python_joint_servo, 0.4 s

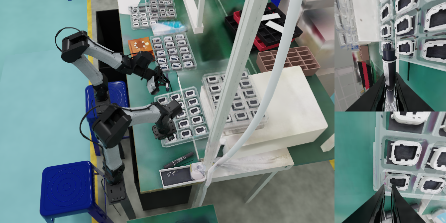R joints 27 95 56 -43 3 -65, 274 -97 37, 15 2 -99, 99 3 15, 15. L joints -4 71 26 10 11 89, 341 174 100, 79 -25 -57, -58 3 -81, 19. Camera 124 -696 1204, 13 53 -84, 97 -25 0
right.servo_j([0.476, 1.656, 0.979, -0.755, 0.049, -1.129])
right.gripper.move(0.015)
left.servo_j([-0.069, 1.240, 0.450, 0.172, 0.189, 1.557])
left.gripper.move(0.019)

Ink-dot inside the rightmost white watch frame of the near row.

right.servo_j([0.477, 1.704, 0.976, -0.728, 0.059, -1.120])
left.gripper.move(0.000)
